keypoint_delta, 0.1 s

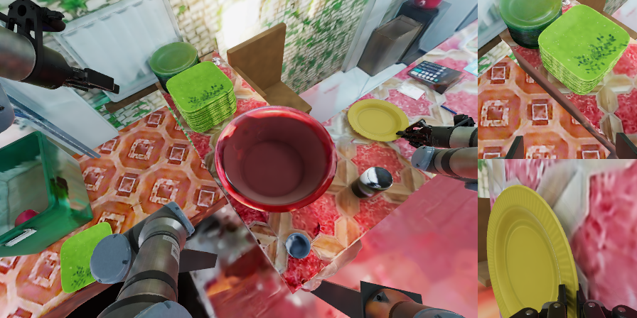R 588 735 459, -39 70 59, 39 71 -59, 12. L -379 327 388, 9 87 48, 98 1 -20, 87. Camera 962, -9 88 46, 99 10 0

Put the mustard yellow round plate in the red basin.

R499448497504509493495493507
